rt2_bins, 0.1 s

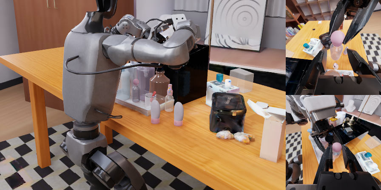R 274 -85 268, 40 82 -40, 91 -42 5, 23. L 277 -69 230, 18 -88 -45, -98 -17 -7, 50. Camera -593 -972 530, 59 73 -35, 78 -63 1

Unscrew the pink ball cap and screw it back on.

0 128 128 128 128 128 128 218 128 127 127 128 128 128 96
